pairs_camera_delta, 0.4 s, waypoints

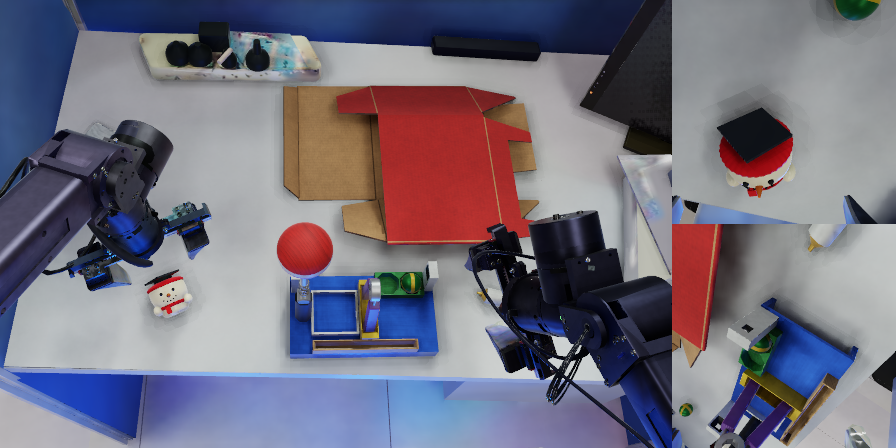R 171 87 751, -32 4 95, 31 95 7, 76. L -228 53 820, 4 44 90, 91 -39 15, 79. Camera 868, 5 -43 -90

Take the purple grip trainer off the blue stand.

R: position x=-63 y=-2 z=+28 rotation rx=-23.4 ry=-11.3 rz=+14.5 grip=-6 | L: position x=-7 y=+4 z=+7 rotation rx=-6.0 ry=-3.0 rz=-2.7 grip=-1
